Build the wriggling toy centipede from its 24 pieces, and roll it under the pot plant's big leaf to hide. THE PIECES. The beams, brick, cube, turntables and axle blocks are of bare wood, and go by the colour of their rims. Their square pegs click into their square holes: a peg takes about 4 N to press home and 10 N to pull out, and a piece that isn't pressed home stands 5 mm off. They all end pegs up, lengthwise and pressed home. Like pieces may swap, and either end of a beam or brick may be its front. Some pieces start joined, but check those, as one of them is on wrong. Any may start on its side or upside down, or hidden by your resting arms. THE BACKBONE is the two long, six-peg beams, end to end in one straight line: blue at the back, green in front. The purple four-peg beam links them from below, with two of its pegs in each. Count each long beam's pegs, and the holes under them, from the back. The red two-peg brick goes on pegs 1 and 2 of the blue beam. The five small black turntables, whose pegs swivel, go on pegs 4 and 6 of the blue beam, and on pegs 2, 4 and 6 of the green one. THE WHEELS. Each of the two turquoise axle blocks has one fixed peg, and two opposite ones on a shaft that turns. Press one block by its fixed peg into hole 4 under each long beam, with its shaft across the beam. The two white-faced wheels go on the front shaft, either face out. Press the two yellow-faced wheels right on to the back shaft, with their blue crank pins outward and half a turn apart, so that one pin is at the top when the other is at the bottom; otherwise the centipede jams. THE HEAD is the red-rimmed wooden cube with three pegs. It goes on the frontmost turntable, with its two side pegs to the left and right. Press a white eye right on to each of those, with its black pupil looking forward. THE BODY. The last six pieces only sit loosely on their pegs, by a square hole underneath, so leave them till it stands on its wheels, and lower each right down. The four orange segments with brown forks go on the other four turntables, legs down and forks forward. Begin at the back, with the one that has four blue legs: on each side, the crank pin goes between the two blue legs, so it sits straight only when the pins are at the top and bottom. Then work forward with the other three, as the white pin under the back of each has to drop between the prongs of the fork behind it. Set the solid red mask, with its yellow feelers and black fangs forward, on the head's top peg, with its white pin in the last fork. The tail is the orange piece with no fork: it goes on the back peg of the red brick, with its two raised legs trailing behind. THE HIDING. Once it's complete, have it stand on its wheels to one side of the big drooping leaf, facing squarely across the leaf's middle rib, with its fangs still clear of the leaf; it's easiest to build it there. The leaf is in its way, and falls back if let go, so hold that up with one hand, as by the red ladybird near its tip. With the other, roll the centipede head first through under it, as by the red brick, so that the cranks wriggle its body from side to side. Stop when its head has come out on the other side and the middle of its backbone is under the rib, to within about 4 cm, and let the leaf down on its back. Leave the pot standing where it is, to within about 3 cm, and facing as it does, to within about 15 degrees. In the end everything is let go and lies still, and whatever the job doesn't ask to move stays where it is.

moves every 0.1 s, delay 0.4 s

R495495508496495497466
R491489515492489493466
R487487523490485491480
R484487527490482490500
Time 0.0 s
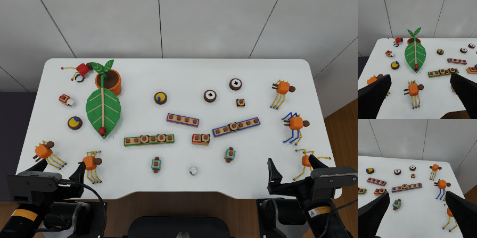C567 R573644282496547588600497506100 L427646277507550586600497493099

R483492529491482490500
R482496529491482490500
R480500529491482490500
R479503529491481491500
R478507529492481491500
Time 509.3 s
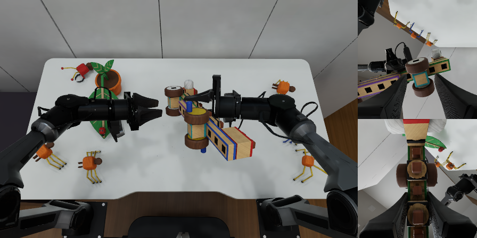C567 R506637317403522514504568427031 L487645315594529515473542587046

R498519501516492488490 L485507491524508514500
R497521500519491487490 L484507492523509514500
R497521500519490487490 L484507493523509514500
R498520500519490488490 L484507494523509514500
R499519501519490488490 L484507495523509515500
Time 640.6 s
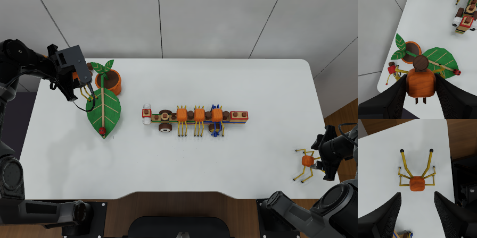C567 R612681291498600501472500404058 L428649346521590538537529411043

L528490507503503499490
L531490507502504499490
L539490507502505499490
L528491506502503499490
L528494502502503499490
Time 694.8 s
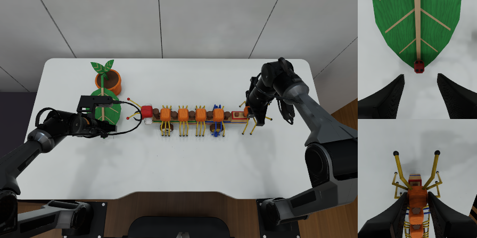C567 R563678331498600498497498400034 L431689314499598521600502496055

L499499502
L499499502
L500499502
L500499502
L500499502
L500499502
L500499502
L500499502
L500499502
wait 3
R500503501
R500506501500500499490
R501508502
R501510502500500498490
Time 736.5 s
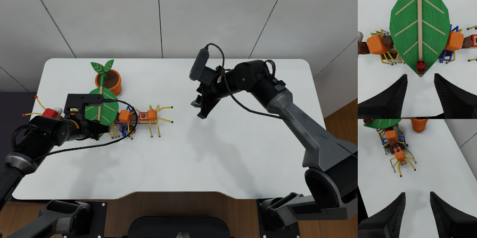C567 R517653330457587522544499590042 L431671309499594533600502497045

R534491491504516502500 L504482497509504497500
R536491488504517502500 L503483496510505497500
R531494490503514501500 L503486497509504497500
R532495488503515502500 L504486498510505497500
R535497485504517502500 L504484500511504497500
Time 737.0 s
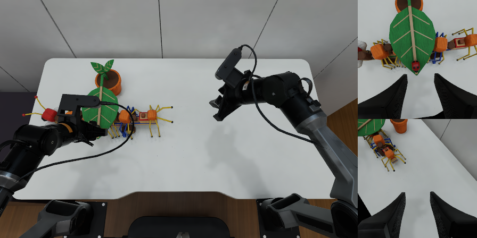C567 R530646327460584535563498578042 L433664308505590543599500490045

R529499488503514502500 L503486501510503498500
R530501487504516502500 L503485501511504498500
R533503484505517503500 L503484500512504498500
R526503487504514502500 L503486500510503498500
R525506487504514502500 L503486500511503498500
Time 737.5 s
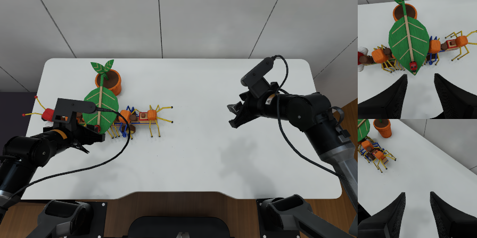C567 R543643321465581548579498561042 L434659306509585551599499484045

R524508487504514502500 L502486500511503498500
R525509487504514502500 L502486500511503499500
R521510489503512502500 L502487501510502499500
R517510492503509501500 L501488501509501499500
R513511494502507501500 L502489501507501499500
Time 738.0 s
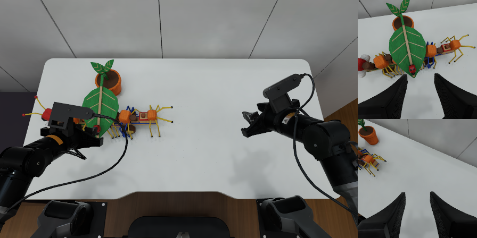C567 R554644314472576559590500544042 L434656305513579559598500479045

R511509496502506500500 L502490501507502499500
R509508497502505500500 L502490501506502499500
R508507497502505500500 L502491501506502499500
R509507497501504499500 L501491501506501499500
R509507497501504499500 L501491501506500498500
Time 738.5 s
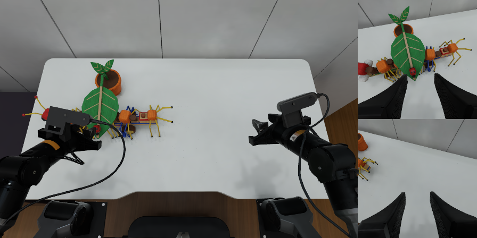C567 R560647310477572565595502531042 L434654304514575565597502477045

R508506498501503499500 L501491502505500498500
R506504499 L501492502504500498500
R504503500 L500493502504500499500
R502502501 L500493502504499499500
R500502501 L500493502504499499500
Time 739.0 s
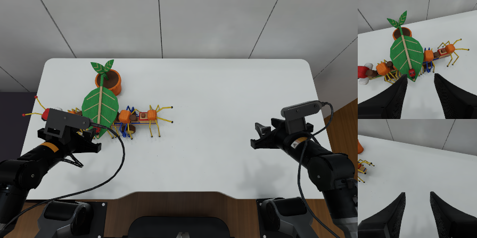C567 R562650308480571568597503525042 L435653304515573567597503474045

R500502501 L500494503503499499500
L500494503503499499500
R500502501 L500494502503500499500
R500501501 L500493502504499499500
R501501501 L500493502504500499500
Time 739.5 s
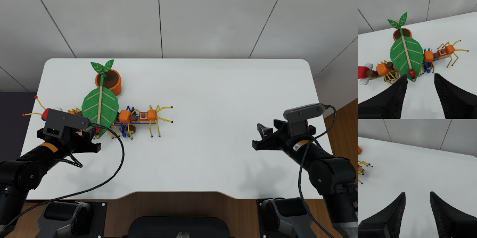C567 R563649308481570569597503524042 L435652304516572567597503475045

R501502501 L500494502503499499500
L499494503503500499500
R500502501 L500494502503500499500
L500494502504500499500
L500494502503500499500
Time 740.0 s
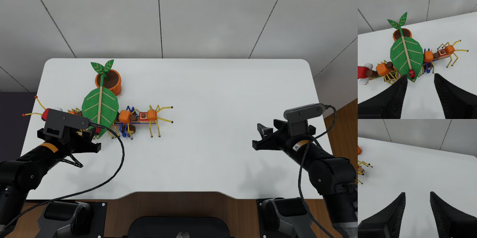C567 R563649308481570569597503524042 L435652304516572567597503475045

L500494502503499499500
L501494502503499499500
L500494502503499499500
L500494502503499499500
L500494503503500499500
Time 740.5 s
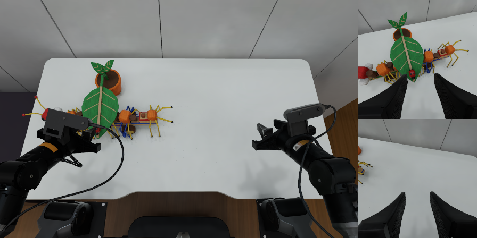C567 R563649308481570569597503524042 L435653304516572567597503474045

L500494503503500499500
L500493502504500500500
L500493502504500499500
L500493502503499499500
L500494502503499499500
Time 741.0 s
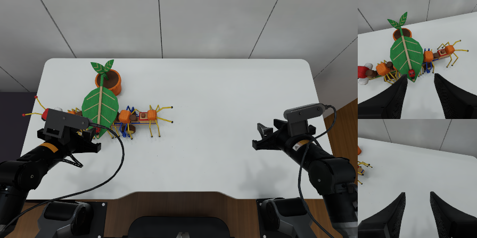C567 R564649308481569569597503524042 L435653304516572567597502475045

L500494502503499499500
L499494503503499499500
L500494503503500499500
L500493502504500500500
L500493502504500499500
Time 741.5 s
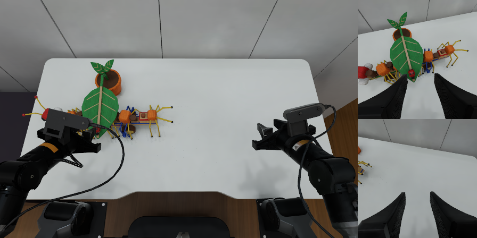C567 R564649308481570569597502524042 L435653304516572567597502475045

L499493502504499499500
L500494503503499499500
L500494502503499499500
L499494503503499499500
L500493503504500499500
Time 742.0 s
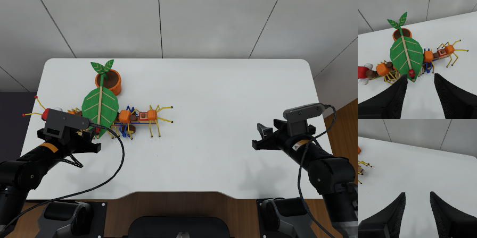C567 R564649308481570569597502524042 L435653304516572567597503474045

L500493503504500500500
L500493502504500499500
L500494502503499499500
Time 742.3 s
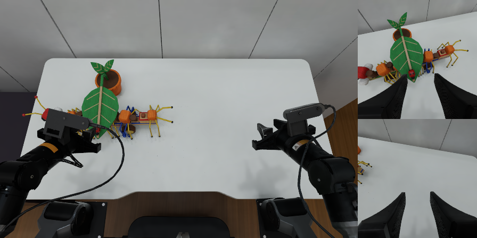C567 R564649308481570569597502524042 L435652304516572567597503474045

done
